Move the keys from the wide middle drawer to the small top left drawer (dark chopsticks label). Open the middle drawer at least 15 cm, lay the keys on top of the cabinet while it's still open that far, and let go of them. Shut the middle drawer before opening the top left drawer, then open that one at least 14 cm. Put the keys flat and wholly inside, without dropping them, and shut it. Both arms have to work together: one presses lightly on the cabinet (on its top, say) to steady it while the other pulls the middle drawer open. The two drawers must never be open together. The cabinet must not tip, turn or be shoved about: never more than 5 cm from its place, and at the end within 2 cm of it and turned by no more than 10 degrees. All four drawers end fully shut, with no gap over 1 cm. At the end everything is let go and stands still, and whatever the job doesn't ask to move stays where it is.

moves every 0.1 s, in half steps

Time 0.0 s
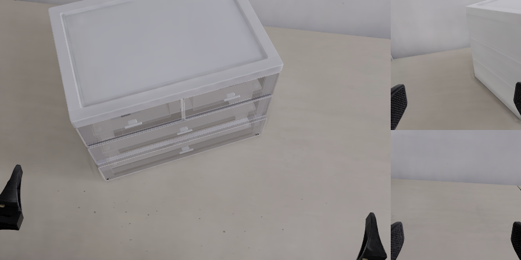C561 R574629281515521597599493486100 L424630300506518598598518491099

R487486510489494506460 L500492502486498498460
R477470522480486513460 L503482504473498494460
R450450558464480517468 L520448527452504487460
R430440589452474521487 L535420547437508481460
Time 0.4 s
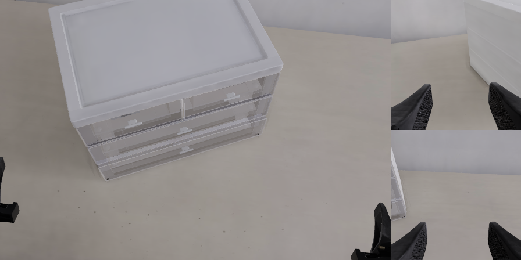C561 R568624287504536593600500496054 L426625303507536593599512488043

R430462589456478514500 L549408590439514483460
R434478576471488506500 L538440569460512488466
R423494586474492500500 L543446587464514489481
R402506595477490495500 L549458614467514493500
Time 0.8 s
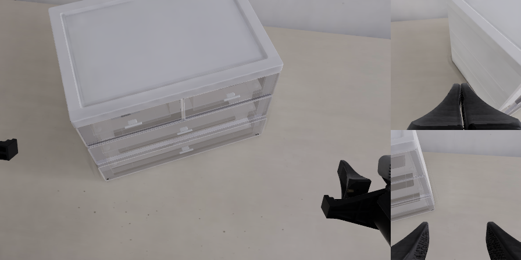C561 R555621301492554584600506506052 L432612316516559579598502479000

R381518602479486495500 L559458647467514495500
R369538586481484495500 L573480657473512498500
R363552572483484492500 L579498656480510501500
R360568554485482492500 L578520638487506506500
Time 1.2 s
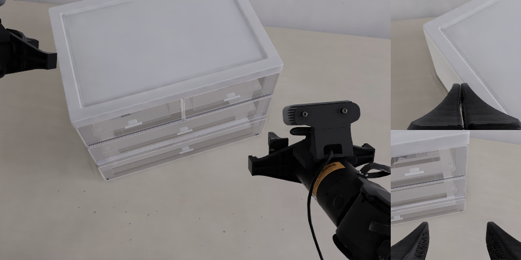C561 R535628313487564576599504514052 L443609340522570568596497472000

R363572542487482492500 L578524620493504507500
R368580525489482492500 L563538588497502507500
R370584513489480494500 L548544566
R389576504491482495500 L526544539504502501500
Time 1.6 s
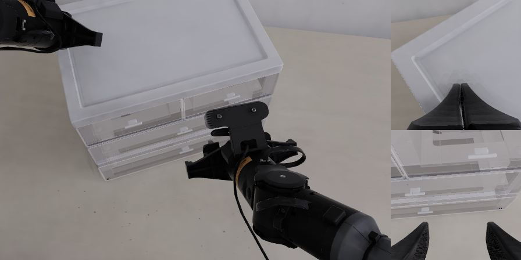C561 R513642318483572568597501524052 L453617355520575563595500470000

R407566497493484497500 L513538522
R433546496496488499500 L506532511
R451532497498492498500 L505534507
R472514502 L505524505
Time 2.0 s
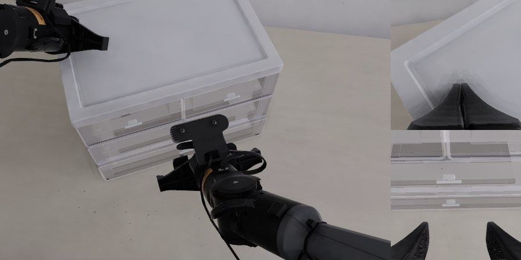C561 R501653316479575563595501531052 L455622358521572566595500470000

R484504504 L504522501
R493498505 L502522498
R493496505 L501522496494500503500
R494498503 L501522496494500503500
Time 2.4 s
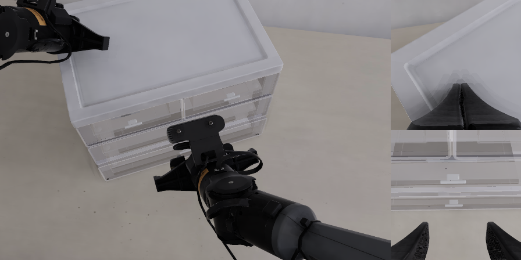C561 R500653317479575563595501531052 L455622358521571567595500470000

R494498503 L503522495494500501500
L501522496
L501520496494500501500
L501520496494500501500
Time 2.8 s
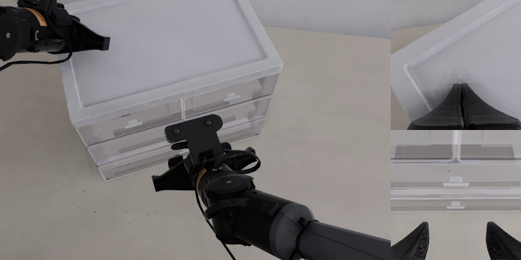C561 R499653317479575563595500532052 L455622359521571567595501470000

L499520496494500501500
L499520496494500503500
R494506517502500500500 L499518496494500503500
R487512534504500501500 L499518496494500501500
R484514547 L501518496494500501500
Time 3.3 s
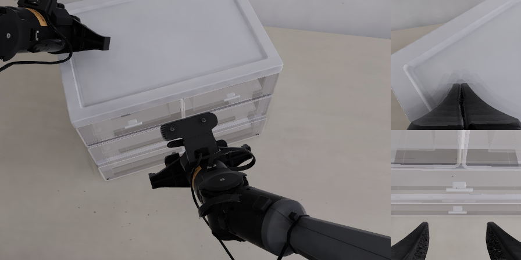C561 R498654319479574564595500532052 L455622359521571567595500470000

R485514551505500503500 L501518496494500501500
R488510546 L499518496494500503500
R492506540 L499518494494500503500
R493502533 L499518494494500501500
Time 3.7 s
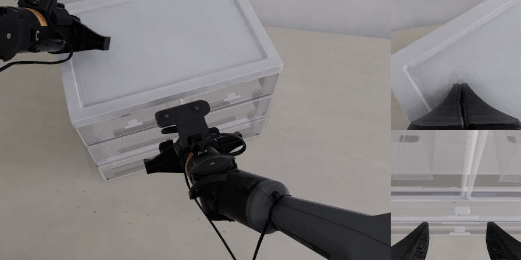C561 R495656326477573565595500533052 L455622359521571568595501470000

R496500529 L499518494494500501500
R499500518 L499518494494500501500
R503500510 L499518494494500501500
R505500503500502500470 L499518494494500501500
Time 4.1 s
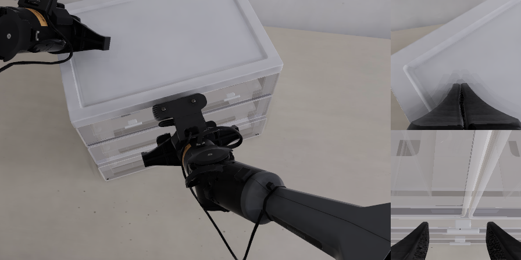C561 R494656329477572565595500533045 L455622359521571568595501470000

R505500503500500500470 L499518494494500501500
R505500503500502500485 L499518494492500501500
R500500500500500502494 L499518494492500501500
R498500500500500502494 L499518494492500501500
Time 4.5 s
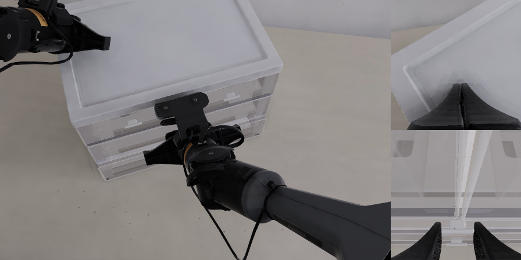C561 R495656330478572566595499532028 L455622359521570568595501470000

R498500500500500502494 L499518494492500501500
R506500471496498501504 L499518494492500501500
R514502445492498499500 L499516494492500501500
R528502413487500496500 L499518494492500501500
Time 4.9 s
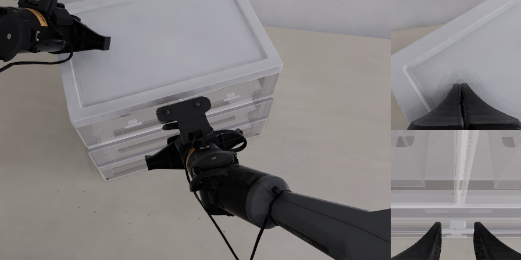C561 R496656326478574564595500532028 L455622359521570568595501470000

R535504392485500496500 L499518494492500501500
R538504381483500494500 L499518494492500501500
R537504378483500494500 L499518494492500501500
R539502377483500494500 L499518494492500501500
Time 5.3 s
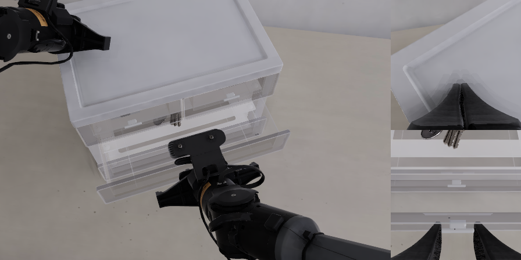C561 R502656308480579558595501532028 L455622359521570568595501470000

R539504377483500494500 L499518494492500501500
R536504388485500494500 L499518494492500501500
R534502396485500494500 L499518494492500501500
R527502419487500496500 L499518494492500501500
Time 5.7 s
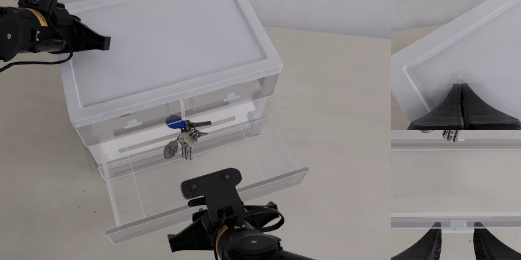C561 R507656291482584551595501531028 L455622359521570568595501470000

R521502438491500495500 L499518494492500501500
R515502462495500497500 L499518494492500501500
R509502477 L499518494492500501500
R506502487 L497518494492500501500
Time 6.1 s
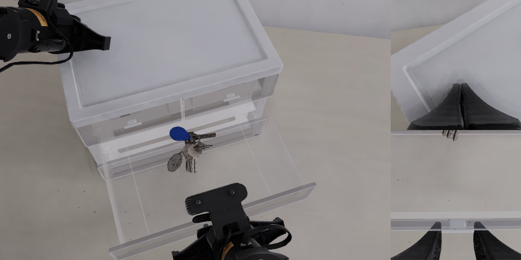C561 R509656286483585550595500531028 L455622359521570568595501470000

R506502489 L499518494492500501500
R507502491 L499518494492500501500
R507502491 L499518494492500501500
R505502493 L499518494492500501500
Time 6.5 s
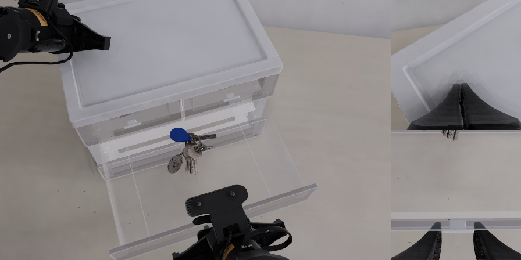C561 R509656286483585549595500531028 L455622359521570568595501470000

R505502495 L499516494492500501500
R504500497 L499518494492500501500
L499518494492500501500
L499518494492500501500
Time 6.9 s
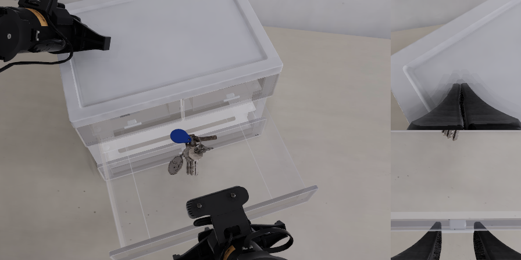C561 R509656285483586549595501531028 L455622359521570568595501470000

L499516494492500501500
R500500500500498500520 L497518494492500501500
R502500500500498500520 L499518494492500501500
R502500502500500500511 L499518494492500501500
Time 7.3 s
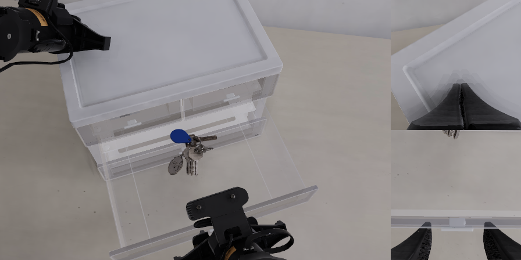C561 R509657285483586549594500533047 L455622359521570568595501470000

L499518494492500501500
L499518494492500501500
L499518494492500501500
R501476496498506502500 L499518494492500501500
R504452487498510500500 L499518494492500501500
R501420494498514500500 L499518494492500501500
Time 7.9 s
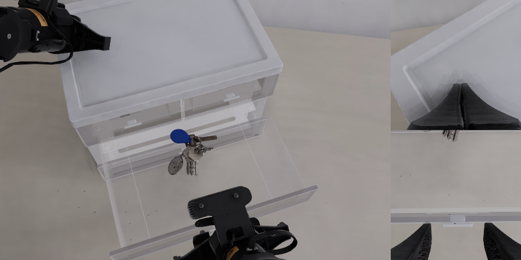C561 R509652284484586549595501530047 L455622359521570568595501470000

R498402500498516498500 L499518494492500501500
R486416526498516498529 L499516494492500501500
R474436546497516496529 L499518494492500501500
R457468579495518497515 L499518494492500501500
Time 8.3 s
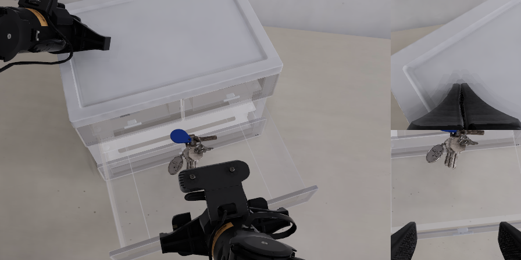C561 R506639289488586549598502521075 L455622359521570568595501470000

R442492603495522495500 L499518494492500501500
R444524605495522495500 L499518494492500501500
R453546596495520497500 L499518494492500501500
R470566575495518497500 L499518494492500501500
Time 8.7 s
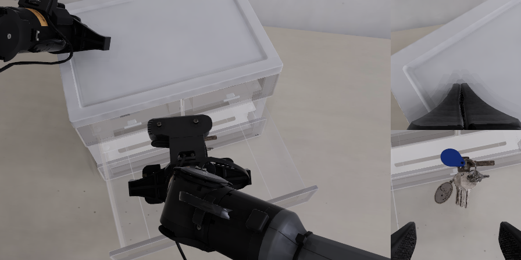C561 R497641303494588548599501511076 L455622359521570568595501470000

R480576559496518499500 L499518494492500501500
R484560545498514502500 L499518494492500501500
R487544536502510502500 L499518494492500501500
R490520526504504501500 L499518494492500501500
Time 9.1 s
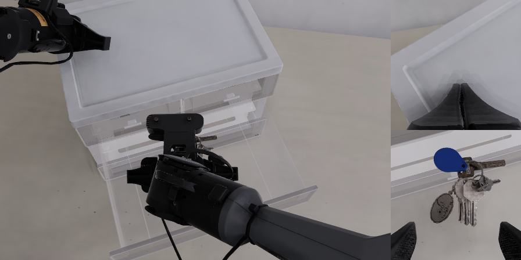C561 R495653310500589545600499502076 L455622359521570568595501470000

R493506519 L499518494492500501500
R494498515 L497518494492500501500
R494498513 L499518494492500501500
R495498511 L499518494492500501500
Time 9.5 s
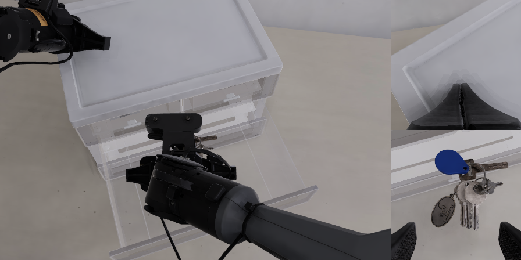C561 R495654311500589546600499502076 L455622359521570568595501470000

R495498511 L499518494492500501500
R497498508 L497518494492500501500
R499500506 L497518494492500501500
L499518494492500501500
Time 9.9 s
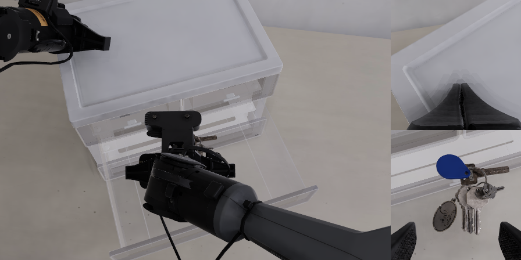C561 R495654312500588547600499502076 L455622359521570568595501469000

L497518494492500501500
L497518494492500501500
L499518494492500501500
R499516508 L499518494492498501500
R498532514500502500500 L497518494492498501500
R498536514 L497518494492500501500
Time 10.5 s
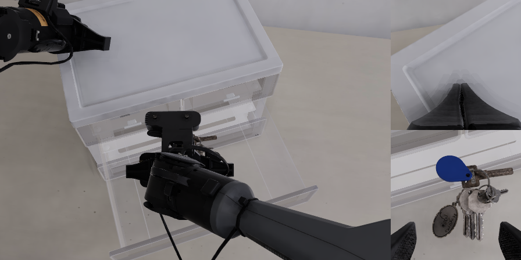C561 R494656314500588547600499501076 L455622359521570568595501469000

R499534508 L499518494492500501500
R501528504 L497518494492500501500
R504528499 L499518494492500501500
R507522495 L499518494492500501500
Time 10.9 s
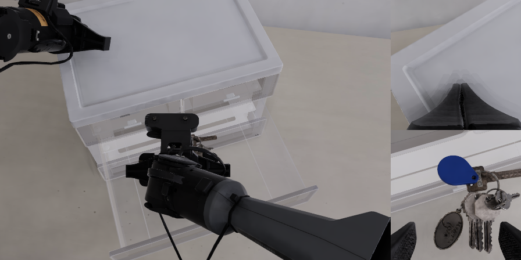C561 R493660315499588548600501501076 L455622359521570568595501469000

R507516495 L497518494492500501500
R509512493498500498463 L497518494492500501500
R509512493497500496463 L497518494492500501500
R509512493495500497478 L499518494492498501500
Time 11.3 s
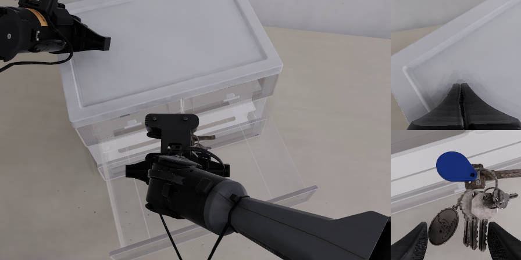C561 R493660315498588548600501501055 L455622359521570568595501469000

R511512492495500497485 L499518494492498501500
R511512492495500497485 L497518494492500501500
R509512493495502497485 L499518494492500501500
R509510493 L497518494492500501500
R509510493 L497518494492500501500
R507510493 L497518494492500501500
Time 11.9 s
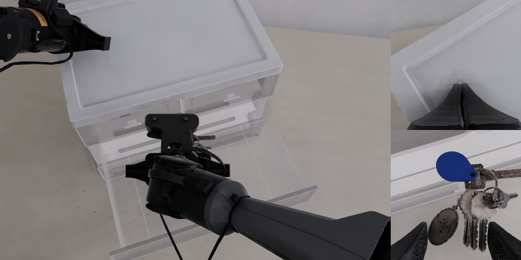C561 R493660315498588548600502502055 L455622359521570568595501469000

R507510493 L499518494492500501500
R507510493 L497518494492500501500
R507510493 L497518494492500501500
R507510493 L497518494492500501500
R507510493 L497518494492498501500
R508486489498498498490 L497518494492498501500
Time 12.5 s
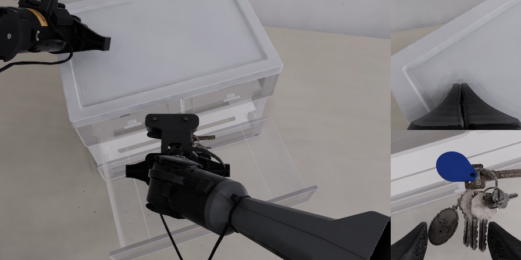C561 R493660315498588548600501502055 L455622359521570568595501469000

R508462485498494498490 L499518494492498501500
R515446464500490498490 L499518494492500501500
R517432449502488500490 L499518494492500501500
R515410451507484503490 L499518494492500501500
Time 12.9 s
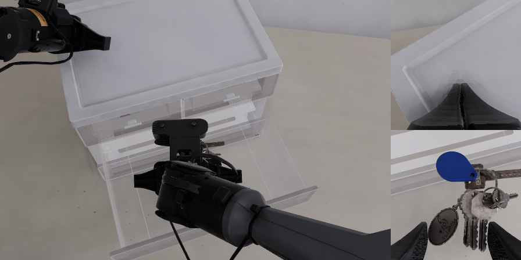C561 R498656309499589545600499506055 L455622359521570568595501470000

R512394456507480505490 L497518494492500501500
R513362476507478507490 L497518494492500501500
R515336492507474505490 L497518494492500501500
R512328502507474505490 L497518494492500501500
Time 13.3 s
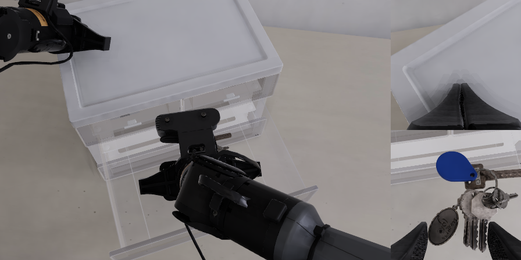C561 R500641304494589545599499516055 L455622359521570568595501469000

R514330510509476507490 L497518494492500501500
R510364527509478507490 L497518494492498501500
R504390544509478507490 L497518494492498501500
R492426586509478507490 L497518494492498501500
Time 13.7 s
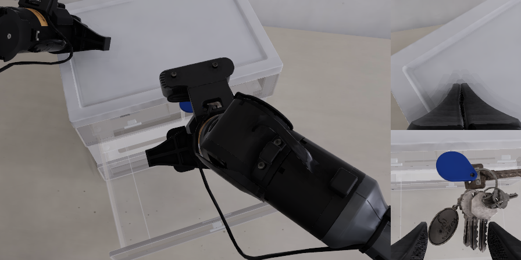C561 R503620309487588545596500529055 L455622359521570568595501469000

R481452620509476507490 L497518494492500501500
R474474645509474505490 L499518494492500501500
R468478658511472506490 L497518494492500501500
R466476644513472508490 L497516494492500501500
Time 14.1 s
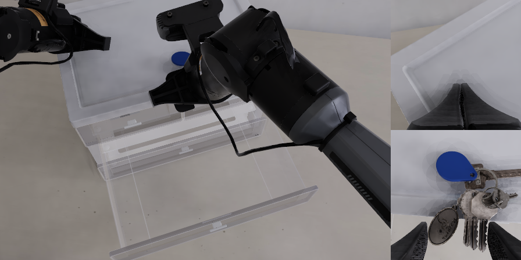C561 R501621332481589542592501540055 L455622359521570568595501469000

R470476628515476508490 L497518494492500501500
R476494586511480505490 L497518494492498501500
R480508557505484503490 L497518494492498501500
R482508531505488503490 L497518494492498501500
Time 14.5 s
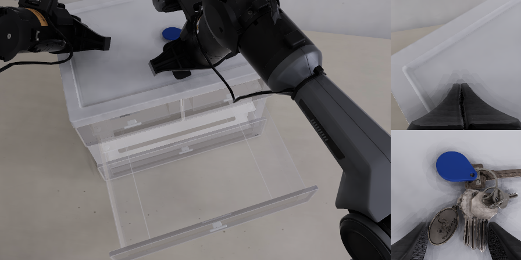C561 R498624346476588541588501548055 L455622359521570568595501469000

R486506518505492503490 L499518494492500501500
R489506510505496503490 L497518494492500501500
R491504509 L497518494492500501500
R493504507 L497518494492500501500
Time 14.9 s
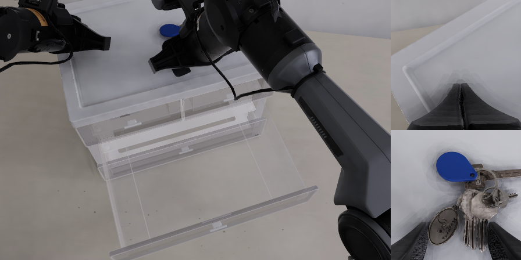C561 R497624348474587543586501551055 L455622359521570568595501469000

R492506503 L497518494492500501500
R494506503 L497518494492500501500
R494506503 L497518494492498501500
R494506503 L497518494492498501500
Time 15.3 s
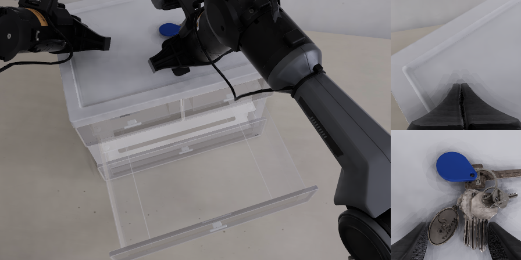C561 R497624348473586543586501551055 L455622359521570568595501469000

R494506501 L497518494492498501500
R496504501 L497518494492500501500
R496504501500498500514 L497518494492500501500
R496504501500498500511 L497518494492500501500
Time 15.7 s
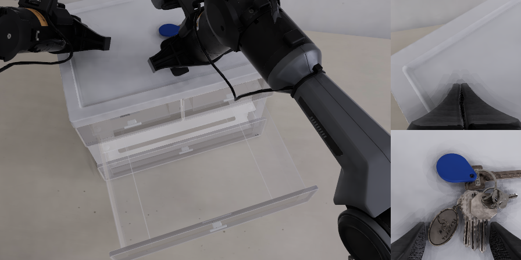C561 R497624348473586544586501551061 L455622359521570568595501469000

R498504500498498498506 L497518494492500501500
R499504496 L497518494492500501500
R499504496 L497518494492500501500
R501504494 L497518494492498501500
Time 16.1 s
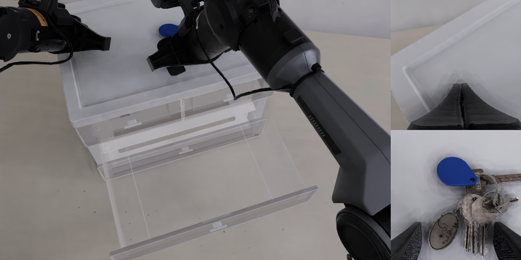C561 R496624349472585544586502551065 L455622359521570568595501469000

R501478494502500500500 L497516494492498501500
R501452494504502501500 L497518494492498501500
R504438483507504503500 L497518494492500501500
R506426473509506507500 L497516494492500501500
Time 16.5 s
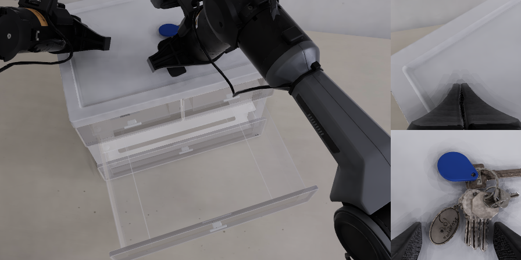C561 R497623347473587542586502551065 L455622359521570568595501469000

R509432436509508507500 L497518494492500503500
R516440399507508505500 L497518494492500501500
R513460367507510505460 L497518494492498501500
R512470355507510507460 L497518494492500501500
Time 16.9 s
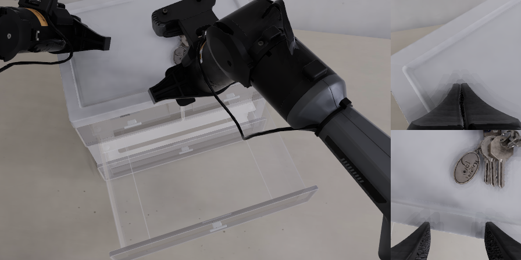C561 R499622329477589539588502548039 L455622359521570568595501469000

R501492352509512509460 L497518494492500501500
R494508357509512509470 L497518494492500503500
R486520361509512509484 L497518494492500501500
R482526363508510511500 L497518494492498501500
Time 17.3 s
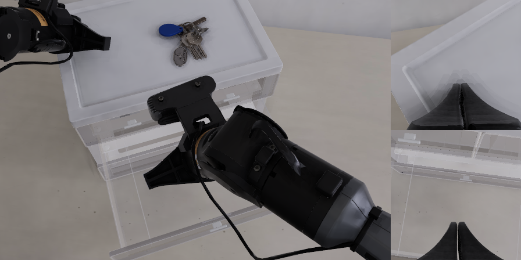C561 R499628305480590539590501544000 L455622359521570568595501469000

R481528367508510513500 L497518494492500501500
R480528372506510515500 L497518494492500501500
R481538398506512513500 L497518494492500503500
R483548422506514511500 L497518494492498501500
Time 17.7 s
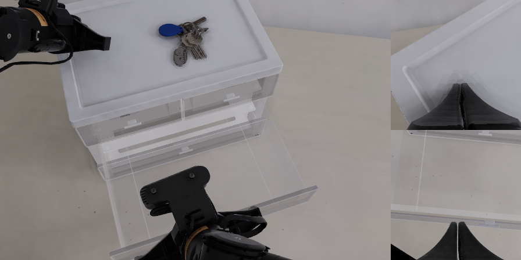C561 R498641280484590540592500539000 L455622359521570568595501469000

R484560458506512511500 L497518494492498501500
R486572484505510509500 L497518494492500501500
R481558509507506509500 L497518494492500501500
R475540526510504511500 L497518494492500503500
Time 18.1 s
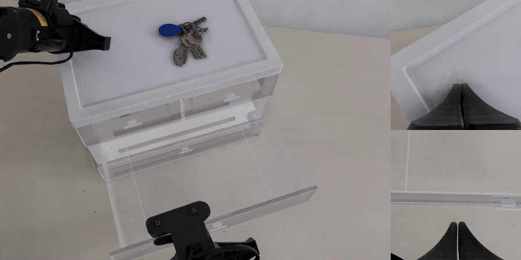C561 R498655276487590542594498534000 L455622359521570568595501469000

R466510547514502514500 L497518494492500501500
R463490564518502516500 L497518494492500501500
R458480591525502517500 L497518494492500503500
R447472611529500518500 L497518494492500501500
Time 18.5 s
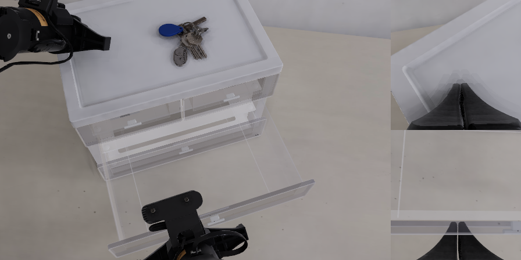C561 R495659286487586549595496532000 L455622359521570568595501469000

R440468630533500519500 L497516494492498501500
R437466638535498521500 L497518494492500501500
R437464638533498521500 L497518494492500501500
R437462636533498521500 L497518494492500503500
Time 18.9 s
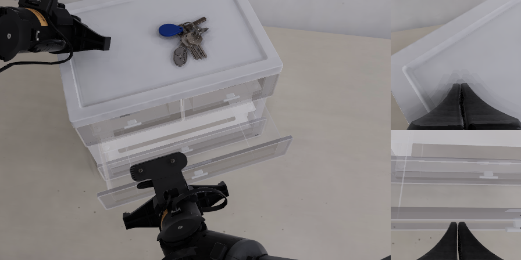C561 R489660304483578560595496532000 L455622359521570568595501469000

R442462619525498517500 L497518494492498501500
R448460602516496514500 L497518494492498501500
R459460579510496513500 L497518494492500501500
R464460562508496511500 L497518494492500501500
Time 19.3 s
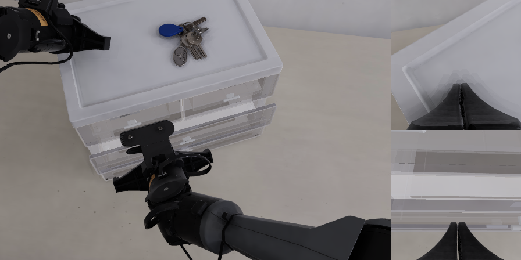C561 R483660321480573566595497532000 L455622359521570568595501469000

R469460549506498511500 L497518494492500503500
R472460542505498509500 L497518494492500501500
R476460530505498509500 L497518494492500501500
R481460521505498509500 L497518494492500503500
